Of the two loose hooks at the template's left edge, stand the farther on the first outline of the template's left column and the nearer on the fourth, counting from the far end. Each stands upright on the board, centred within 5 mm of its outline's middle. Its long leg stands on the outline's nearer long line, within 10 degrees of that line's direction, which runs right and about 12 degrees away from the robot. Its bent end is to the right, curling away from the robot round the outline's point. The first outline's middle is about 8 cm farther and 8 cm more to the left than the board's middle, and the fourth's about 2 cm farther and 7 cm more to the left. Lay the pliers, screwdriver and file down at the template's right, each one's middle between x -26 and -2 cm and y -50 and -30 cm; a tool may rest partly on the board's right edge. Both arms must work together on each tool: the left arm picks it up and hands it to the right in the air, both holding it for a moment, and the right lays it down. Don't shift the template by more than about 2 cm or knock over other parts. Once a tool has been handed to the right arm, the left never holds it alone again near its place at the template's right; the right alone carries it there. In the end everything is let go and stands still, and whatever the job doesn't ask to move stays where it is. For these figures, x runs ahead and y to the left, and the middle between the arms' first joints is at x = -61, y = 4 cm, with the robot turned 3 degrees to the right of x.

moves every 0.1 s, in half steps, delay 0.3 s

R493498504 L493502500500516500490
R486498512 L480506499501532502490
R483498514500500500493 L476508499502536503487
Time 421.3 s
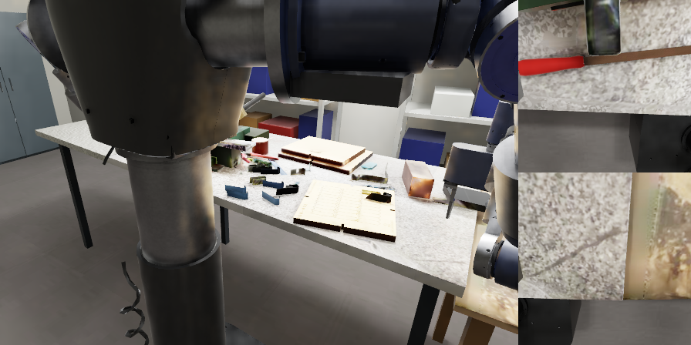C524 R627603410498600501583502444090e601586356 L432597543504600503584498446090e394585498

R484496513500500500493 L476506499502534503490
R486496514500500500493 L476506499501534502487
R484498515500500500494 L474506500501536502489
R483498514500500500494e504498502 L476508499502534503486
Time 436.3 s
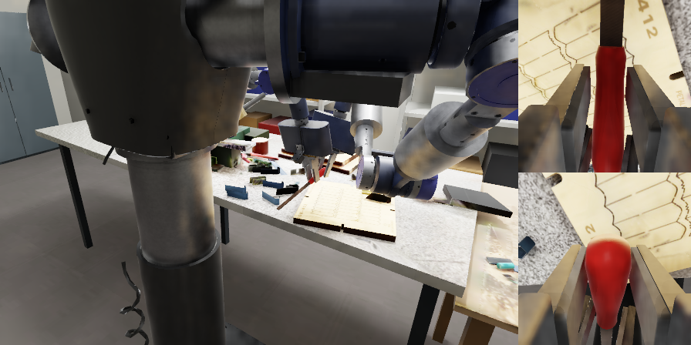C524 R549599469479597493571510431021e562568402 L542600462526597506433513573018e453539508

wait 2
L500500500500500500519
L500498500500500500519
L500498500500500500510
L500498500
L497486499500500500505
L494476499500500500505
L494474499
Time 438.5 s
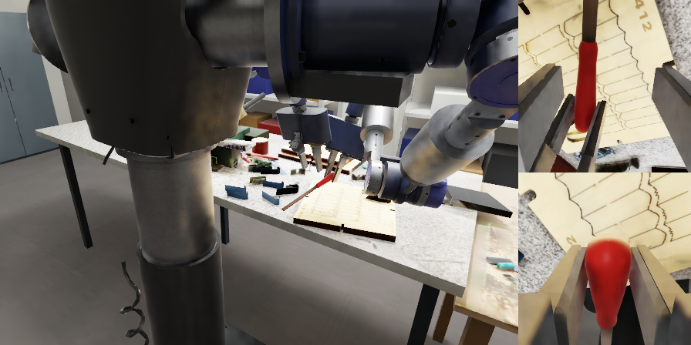C524 R564605462469595492556512418021e572574394 L541591461526596506433514573046e454535509

R722524332489568505490e616528363
R679502353493552500490e591510384
R607494405496530498490e557502426
R540498462499512498490e521500470
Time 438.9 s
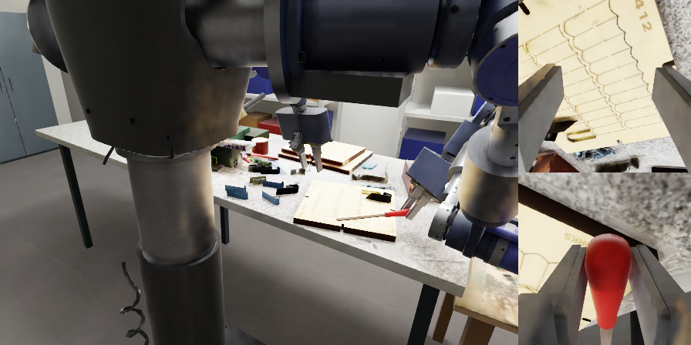C524 R614616430458591503502505400021e595583372 L541591461526596506433514573046e454535509

R507502493
hold
hold
hold
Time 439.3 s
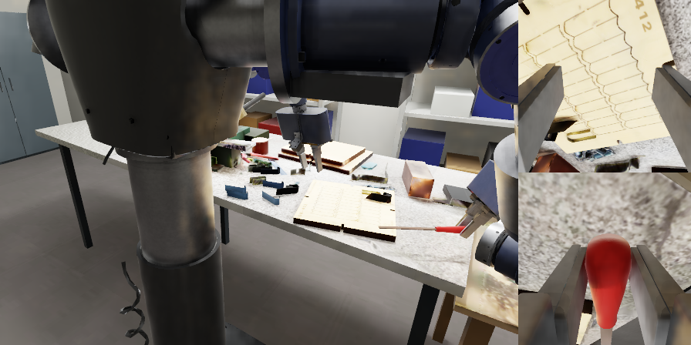C524 R628615418460591508489503401021e605584359 L541591461526596506433514573046e454535509

L501504509499496503500e500498500
L506518534499482506500e499494506
L510534570497464507500e494490513
L509548604494450509500e489488519
L506556640495436511500e488484525
L499558666495422511500e488478525
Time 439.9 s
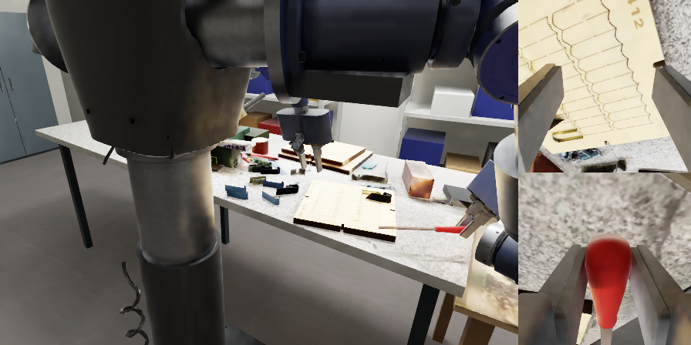C524 R628615418460591508489503401021e605584359 L541595469521597508423512563046e454534511

L490554684496414508500e484478527
L479550704499410506500e484476527
L467540714501406502500e483474528
L452526717502404496500e481474529
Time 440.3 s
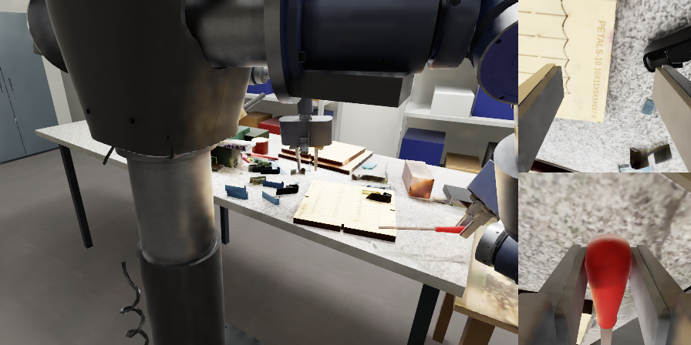C524 R628615418460591508489503401021e605584359 L541607503508599512401507510046e451530516

L441514712503408493500e478476529
L436504693504416492500e484478523
L433494671506424491500e486482519
L439490639506440491500e487486516
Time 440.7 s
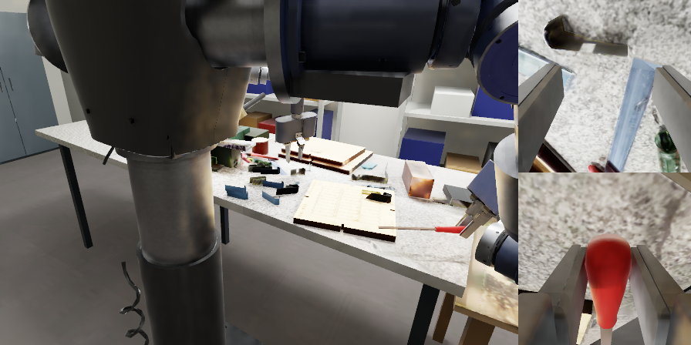C524 R628615418460591508489503401021e605584359 L532614549500599516419509442046e447525522

L452490601506456494500e491488511
L469492559502474496500e494492506
L490496521502492499500e496498505
hold
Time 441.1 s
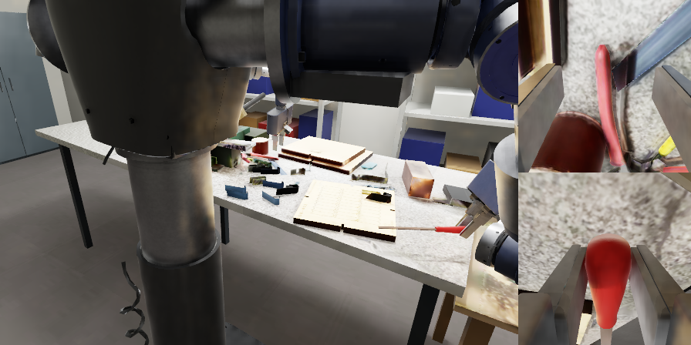C524 R628615418460591508489503401021e605584359 L518612580497598520456516412046e444522525

hold
hold
hold
R500506500 L492510503499500498492
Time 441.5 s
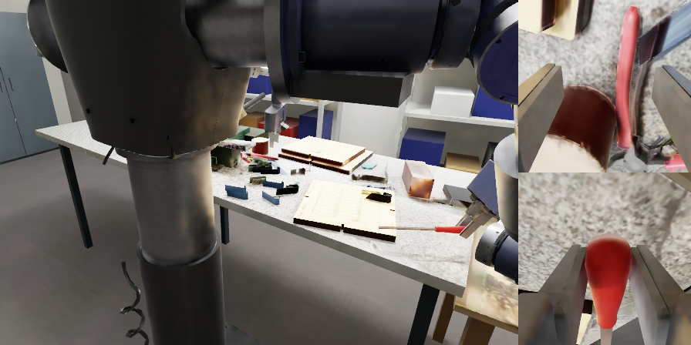C524 R628615418460591508489503401021e605584359 L517611582497598520459517411046e444521526

R500514500 L485520503497500499492
R500518500 L482522505
R499514498 L489518502
R500512500 L488518503497500499490
R500514500 L485522503497502499490
